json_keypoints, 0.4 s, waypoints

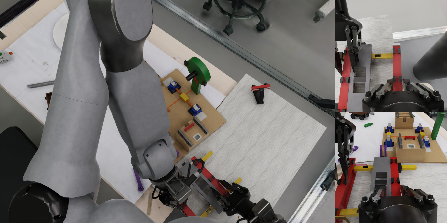R 294 13 53, 11 76 -64, 99 -15 0, 30. L 182 53 65, -4 -37 -93, -99 15 -1, 19. Camera 91 35 1016, 29 24 -93, 64 -77 0
{"right": {"points": [280.7, -78.3, 130.0, 269.9, 16.6, 53.2, 318.9, 9.3, 53.3]}, "left": {"points": [186.9, 97.7, 176.2, 162.3, 56.1, 64.7, 200.8, 50.1, 65.2]}}

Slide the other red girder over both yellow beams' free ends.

{"right": {"points": [280.4, -78.1, 130.0, 274.8, 16.0, 53.2, 313.5, 10.2, 53.3]}, "left": {"points": [218.0, 92.7, 176.5, 203.4, 49.5, 65.1, 223.2, 46.5, 65.5]}}
